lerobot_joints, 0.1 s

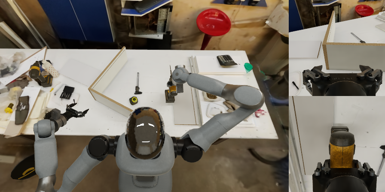R joints -108 -50 73 113 -9 28 -51, 483 -193 219, 33 2 -94, -5 100 0, 54. L joints 142 -52 -113 -122 -52 34 53, 303 446 229, 74 -34 -58, -42 -91 0, 102. Camera -143 -5 1230, 47 2 -88, 2 -100 -1
{"right_j1.pos": -107.7, "right_j2.pos": -49.8, "right_j3.pos": 72.6, "right_j4.pos": 113.1, "right_j5.pos": -9.3, "right_j6.pos": 28.4, "right_j7.pos": -50.9, "right_grip.pos": 53, "left_j1.pos": 141.8, "left_j2.pos": -52.0, "left_j3.pos": -112.7, "left_j4.pos": -122.3, "left_j5.pos": -52.2, "left_j6.pos": 33.7, "left_j7.pos": 52.8, "left_grip.pos": 100}

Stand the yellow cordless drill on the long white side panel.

{"right_j1.pos": -107.2, "right_j2.pos": -49.3, "right_j3.pos": 71.4, "right_j4.pos": 112.6, "right_j5.pos": -9.5, "right_j6.pos": 28.6, "right_j7.pos": -50.6, "right_grip.pos": 13, "left_j1.pos": 141.8, "left_j2.pos": -52.0, "left_j3.pos": -112.7, "left_j4.pos": -122.3, "left_j5.pos": -52.2, "left_j6.pos": 33.7, "left_j7.pos": 52.8, "left_grip.pos": 100}
